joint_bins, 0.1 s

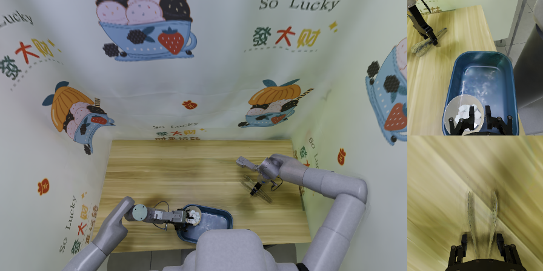R joints 94 39 -127 -93 103 52 -3, 385 -197 23, -3 9 -100, 70 -71 -9, 51. L joints 15 78 9 -126 -29 8 -56, 230 131 132, -5 -76 -65, -99 13 -8, 19. Camera 35 55 1272, 47 0 -88, -5 -100 -2

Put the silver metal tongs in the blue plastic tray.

129 128 129 127 129 129 126 40 154 130 99 137 122 124 125 72
